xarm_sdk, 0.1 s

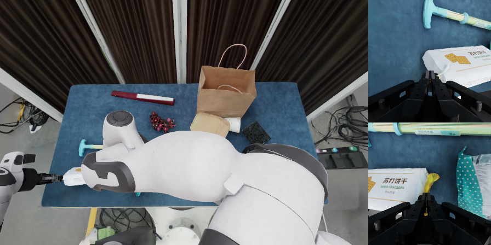R 327 248 88, -26 30 -92, 0 -95 -31, 1. L 293 459 85, 16 -37 -92, 2 -93 37, 1. Camera 182 -27 874, 40 1 -91, 0 -100 -1
right.set_servo_cartesian([326.7, 247.8, 87.9, -161.6, 14.2, 4.4])
right.set_gripper_position(13)
left.set_servo_cartesian([293.2, 458.9, 85.3, 157.8, -8.0, 4.5])
left.set_gripper_position(12)

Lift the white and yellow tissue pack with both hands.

right.set_servo_cartesian([321.2, 261.6, 82.1, -160.2, 26.2, 4.9])
right.set_gripper_position(0)
left.set_servo_cartesian([295.8, 453.4, 84.6, 157.9, 2.6, 5.4])
left.set_gripper_position(0)
